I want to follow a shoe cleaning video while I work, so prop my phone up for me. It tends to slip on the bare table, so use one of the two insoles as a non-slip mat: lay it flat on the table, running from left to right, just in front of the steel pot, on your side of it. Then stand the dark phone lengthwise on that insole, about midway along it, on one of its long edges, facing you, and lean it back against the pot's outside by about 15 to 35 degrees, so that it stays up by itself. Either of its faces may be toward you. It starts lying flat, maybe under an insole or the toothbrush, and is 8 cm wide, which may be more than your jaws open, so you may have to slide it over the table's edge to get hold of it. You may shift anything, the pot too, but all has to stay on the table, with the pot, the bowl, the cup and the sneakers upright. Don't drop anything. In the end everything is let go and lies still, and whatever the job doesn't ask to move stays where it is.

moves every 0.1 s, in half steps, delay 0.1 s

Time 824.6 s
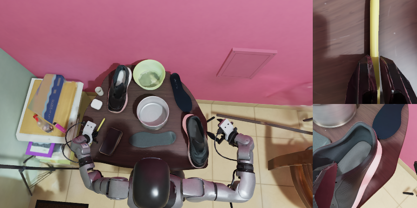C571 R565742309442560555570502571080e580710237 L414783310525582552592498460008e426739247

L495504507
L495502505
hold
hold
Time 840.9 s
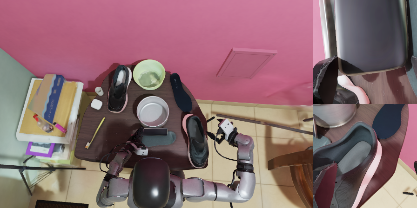C571 R565742309442560555570502571080e580710237 L480771307552540575488591460075e439748228

L502514502
L500510502
L498512500
L498512500
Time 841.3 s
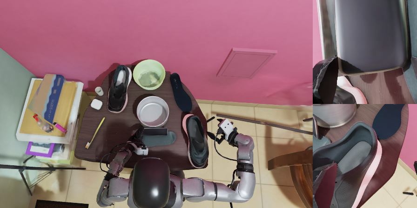C571 R565742309442560555570502571080e580710237 L480772307552540575489591460075e439749229

L498516500
L498516500
L498518498
L500500500500500500490
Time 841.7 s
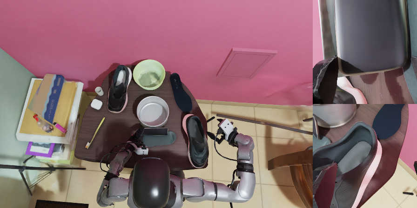C571 R565742309442560555570502571080e580710237 L481772307553538576490592461075e440749229

hold
hold
hold
L498500500500500502509
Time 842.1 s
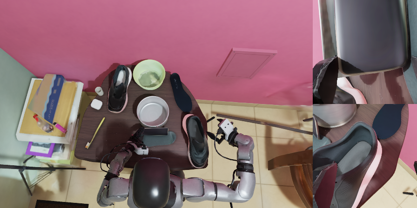C571 R565742309442560555570502571080e580710237 L481772307553538576490592461075e440749229

L498500502
L498498502500500500514
L496498501
L486500500
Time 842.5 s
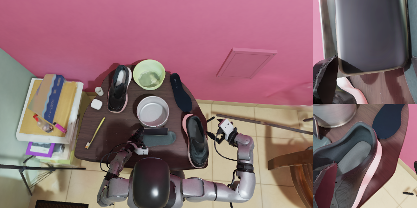C571 R565742309442560555570502571080e580710237 L481772308553538576490592461077e439749229

L478500499
L470502498
L466504497
L465492479
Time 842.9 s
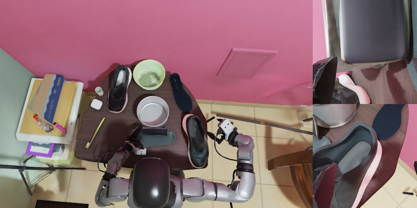C571 R565742309442560555570502571080e580710237 L478771308554536576491592463079e437747228

L467480461
L479460445
L488446440
L494462459
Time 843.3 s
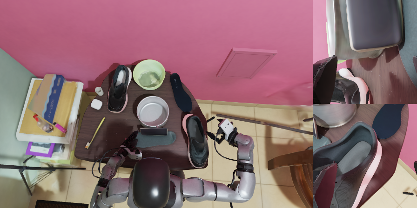C571 R565742309442560555570502571080e580710237 L473767300553538576491592461079e434743222

L494480485
L496498499
L496508499
L496508497
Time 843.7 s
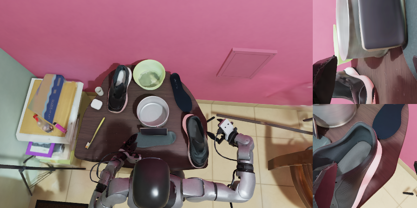C571 R565742309442560555570502571080e580710237 L473762297554536576491592463079e434740217

L494510497
L496508497
L496506497
L496506499
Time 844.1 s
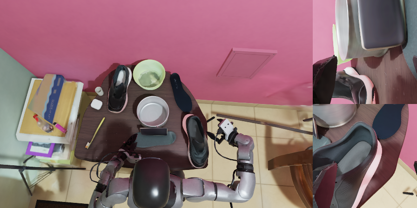C571 R565742309442560555570502571080e580710237 L473762297553537576491592462079e434740218

L498504500
hold
hold
hold
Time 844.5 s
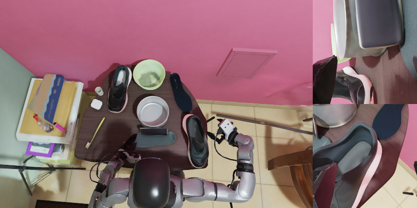C571 R565742309442560555570502571080e580710237 L473763297553537576491592462079e433740218

hold
hold
hold
hold
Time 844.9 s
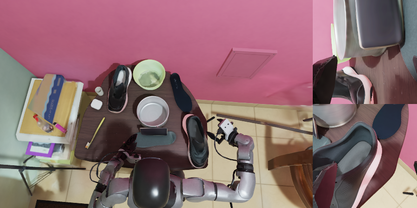C571 R565742309442560555570502571080e580710237 L473763297553537576491592462079e433740218

hold
hold
hold
hold
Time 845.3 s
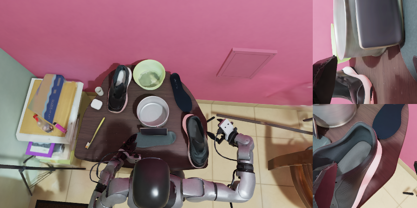C571 R565742309442560555570502571080e580710237 L473763297553537576491592462079e433740218

hold
hold
hold
hold
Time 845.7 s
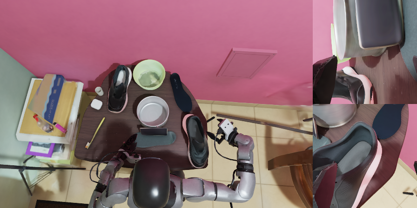C571 R565742309442560555570502571080e580710237 L473763297553537576491592461079e433740218

done
